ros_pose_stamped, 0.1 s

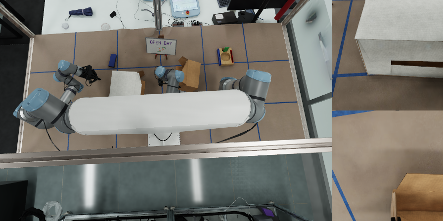R 347 -148 137, -7 -46 -88, 99 -16 1, 3. L 463 517 113, -5 -57 -82, -100 9 0, 0. Camera -189 -24 1645, 22 0 -98, -6 -100 -1
right_pose: {position: {x: 0.3473, y: -0.1478, z: 0.1366}, orientation: {x: 0.738, y: 0.630, z: -0.182, w: 0.159}}
right_gripper: {position: 0.0035}
left_pose: {position: {x: 0.4630, y: 0.5172, z: 0.1125}, orientation: {x: 0.644, y: -0.704, z: 0.202, w: 0.222}}
left_gripper: {position: 0.0001}

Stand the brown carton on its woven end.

right_pose: {position: {x: 0.3611, y: -0.1168, z: 0.1679}, orientation: {x: 0.819, y: 0.566, z: -0.075, w: 0.056}}
right_gripper: {position: 0.0001}
left_pose: {position: {x: 0.4631, y: 0.5174, z: 0.1123}, orientation: {x: 0.644, y: -0.704, z: 0.202, w: 0.222}}
left_gripper: {position: 0.0000}
